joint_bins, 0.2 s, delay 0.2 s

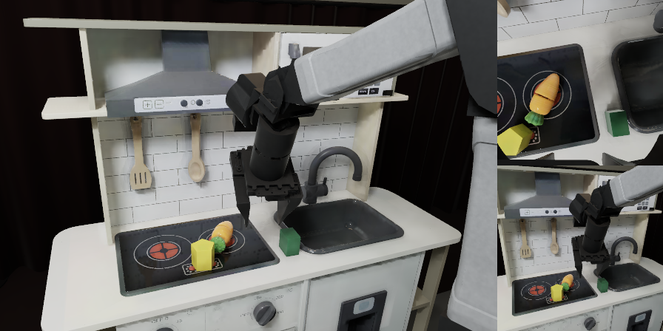R joints 19 96 70 -37 13 26, 355 97 91, 48 -8 -87, -17 -98 0, 55. Camera -153 330 412, 86 -34 -37, -36 -93 3

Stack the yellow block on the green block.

146 141 143 117 142 156 204
